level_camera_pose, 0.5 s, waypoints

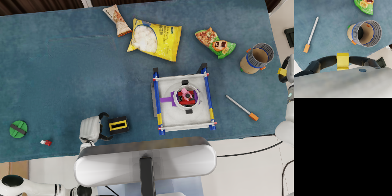R 490 868 298, -8 97 22, 30 -18 94, 21, tips 2 101 117, -13 121 146, -18 69 92, -34 75 80, -50 77 69. L -159 1058 119, 63 76 14, -21 0 98, 82, tips 2 80 135, 15 152 146, 21 69 88, 37 74 78, 53 78 69. Camera 1119, 0 97 23, 100 0 0
R623717325492597522530482594021t500500500i500500500m500500500r500500500l500500500 L460765280563576514479500598082t500500500i500500500m500500500r500500500l500500500

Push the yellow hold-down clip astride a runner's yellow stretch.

R596704317441578523515482597000 L460765280563577514479500598088t500501500i500499500
